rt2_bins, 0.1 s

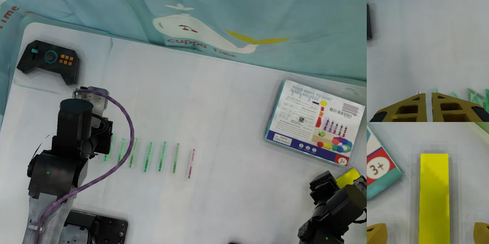R 219 -366 48, 45 -41 -79, -69 -73 -1, 61. L 265 229 172, 47 1 -88, 0 -100 0, 0. Camera 220 32 1087, 9 1 -100, 20 -98 1

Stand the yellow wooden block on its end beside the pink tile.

0 128 127 126 127 128 127 90 128 128 128 128 128 128 255
